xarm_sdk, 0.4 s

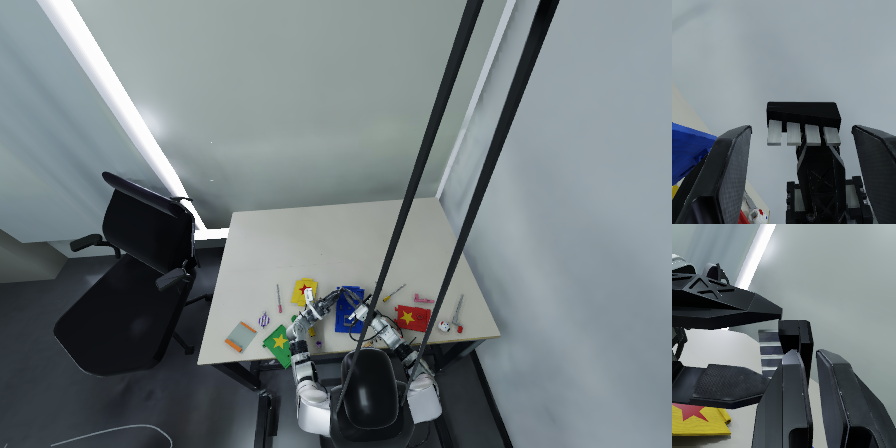R 364 16 180, 70 65 31, 49 -75 45, 6. L 369 47 175, 44 -81 39, -62 3 78, 49. Camera -77 75 1094, 65 -4 -76, -9 -100 -2
right.set_servo_cartesian([364.3, 15.8, 180.2, 55.6, -57.1, 162.8])
right.set_gripper_position(57)
left.set_servo_cartesian([369.2, 46.8, 175.5, 63.7, -29.5, 42.0])
left.set_gripper_position(506)

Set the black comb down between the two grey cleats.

right.set_servo_cartesian([364.2, 15.8, 180.4, 55.4, -57.1, 162.9])
right.set_gripper_position(0)
left.set_servo_cartesian([373.9, 40.8, 177.4, 64.2, -29.6, 42.2])
left.set_gripper_position(498)
